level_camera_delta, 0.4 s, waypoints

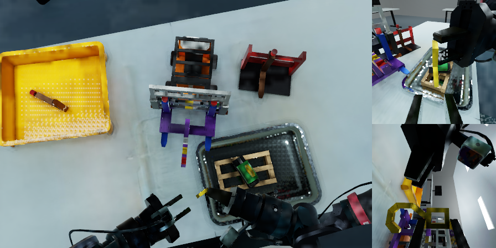R 62 778 -7, -93 1 36, -1 -100 0, 31. L -12 813 -38, 80 30 52, 54 -1 -84, 27. Camera 992, 0 98 21, 100 0 0

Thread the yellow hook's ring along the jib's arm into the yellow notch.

R500500500500500500469 L502497495498499499500
